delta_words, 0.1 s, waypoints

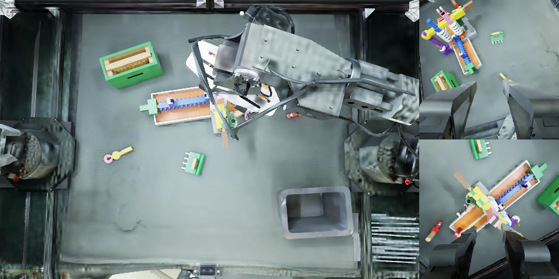R 26 470 118, -6 100 7, -85 -9 52, 33. L -315 397 21, 68 73 -1, -30 27 -92, 32. Camera 717, 0 100 7, 100 0 0

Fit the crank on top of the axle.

R right 33 up 12 away 22 cw 1 tipleft 1 close 1 L right 0 tipaway 0 open 1
